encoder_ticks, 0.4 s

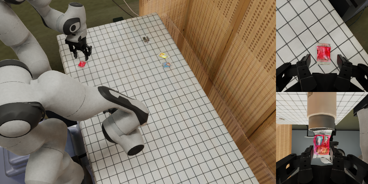R joints -24 -14 25 -165 85 99 -17, 299 -23 216, -1 96 -27, -100 -1 0, 36. L joints 15 -9 23 -170 0 148 118, 218 395 59, -15 -19 -97, -81 59 1, 58. Camera 198 -645 1218, 18 51 -84, 94 -34 0
1777,1893,2328,168,3014,3172,1850,36,2214,1945,2309,115,2046,3731,3396,58

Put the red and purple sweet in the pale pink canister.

1775,1972,2335,179,3026,3209,1792,58,2170,2026,2313,90,1937,3833,3473,58
